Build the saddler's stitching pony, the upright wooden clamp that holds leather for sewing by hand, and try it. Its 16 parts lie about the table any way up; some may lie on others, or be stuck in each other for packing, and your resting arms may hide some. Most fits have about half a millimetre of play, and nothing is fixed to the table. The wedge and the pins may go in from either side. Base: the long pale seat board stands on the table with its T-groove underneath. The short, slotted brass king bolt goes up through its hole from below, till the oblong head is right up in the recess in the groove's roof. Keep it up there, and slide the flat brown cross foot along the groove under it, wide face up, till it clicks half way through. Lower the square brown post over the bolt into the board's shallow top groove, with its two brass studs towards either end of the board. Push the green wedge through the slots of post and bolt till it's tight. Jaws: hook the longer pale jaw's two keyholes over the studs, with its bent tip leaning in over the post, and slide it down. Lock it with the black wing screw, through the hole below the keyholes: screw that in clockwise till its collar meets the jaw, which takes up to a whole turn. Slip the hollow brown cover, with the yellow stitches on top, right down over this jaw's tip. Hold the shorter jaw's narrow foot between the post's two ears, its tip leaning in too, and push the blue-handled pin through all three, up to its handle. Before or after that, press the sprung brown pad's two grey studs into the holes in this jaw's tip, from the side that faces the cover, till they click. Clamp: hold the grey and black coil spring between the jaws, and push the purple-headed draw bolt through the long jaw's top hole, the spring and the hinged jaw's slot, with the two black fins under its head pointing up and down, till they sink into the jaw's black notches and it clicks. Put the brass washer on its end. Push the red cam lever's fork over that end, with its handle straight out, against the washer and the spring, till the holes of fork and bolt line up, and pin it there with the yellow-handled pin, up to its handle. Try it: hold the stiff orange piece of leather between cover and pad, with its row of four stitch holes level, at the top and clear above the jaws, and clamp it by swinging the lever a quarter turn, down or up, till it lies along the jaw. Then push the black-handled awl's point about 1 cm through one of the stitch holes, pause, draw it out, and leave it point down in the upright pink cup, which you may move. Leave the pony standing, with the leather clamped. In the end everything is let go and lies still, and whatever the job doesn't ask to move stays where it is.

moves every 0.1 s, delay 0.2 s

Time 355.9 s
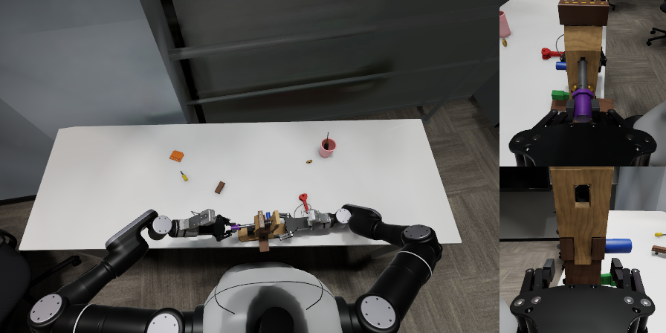C565 R517769308401501488512500401063e618706282 L484750303587548513485501599017e381690234

R492504499
R493503500
R493503500e499510495
R493503500e500511494
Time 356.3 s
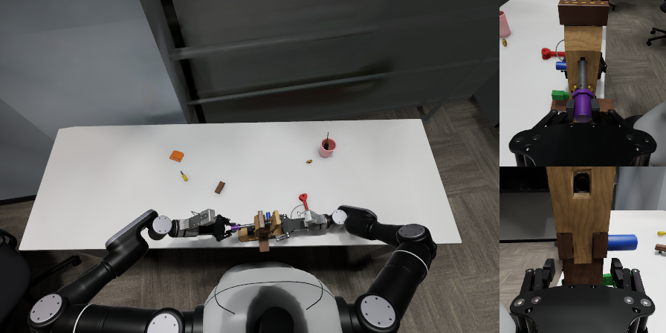C565 R513771307401500487513500401063e616708282 L484750303587548513485501599017e381690234

R493503500
R494503500
R496502500499500500460
R499500500499500500460
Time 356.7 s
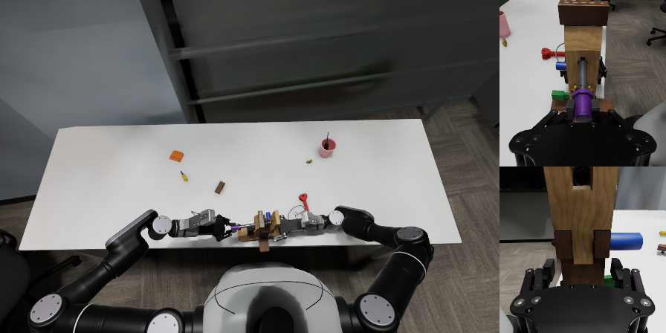C565 R511772307401500487513499401057e616711281 L484750303587548513485501599017e381690234

R499499500500500500460
R499499500500500500460
R499499500500500500460
R499499500500500500460
